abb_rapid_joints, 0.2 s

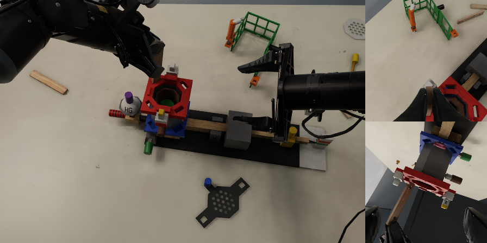R joints 5 86 -46 74 57 45, 298 -95 204, 28 81 -51, -94 12 -31, 86. L joints -22 93 -80 -31 48 48, 370 60 253, 39 -55 -74, -82 -58 0, 7. Camera -4 23 705, 44 -2 -90, -1 -100 1
T_ROB_R: MoveAbsJ [5.0,85.8,-45.7,74.3,56.7,45.2], vmax, fine, tool0;
T_ROB_R: g_MoveTo 85.9;
T_ROB_L: MoveAbsJ [-21.7,92.6,-80.0,-30.9,48.3,48.2], vmax, fine, tool0;
T_ROB_L: g_MoveTo 6.8;

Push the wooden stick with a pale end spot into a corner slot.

T_ROB_R: g_MoveTo 86.0;
T_ROB_L: MoveAbsJ [-19.5,89.6,-73.9,-38.1,44.7,55.9], vmax, fine, tool0;
T_ROB_L: g_MoveTo 3.2;
